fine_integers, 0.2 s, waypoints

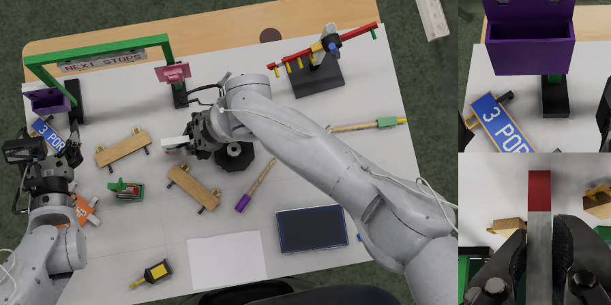R 452 74 47, 1 50 -87, -100 2 0, 14. L 512 322 119, 97 -1 -26, -1 -100 0, 82. Camera 225 27 1186, 17 -3 -99, -17 -98 0
45173,7362,4686,-19063,19459,5094,1429,51239,32171,11907,24858,-116,19111,8218

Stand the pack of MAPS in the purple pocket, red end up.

45173,7410,5649,-19073,19441,5077,0,50630,30623,13048,24473,589,17644,6992
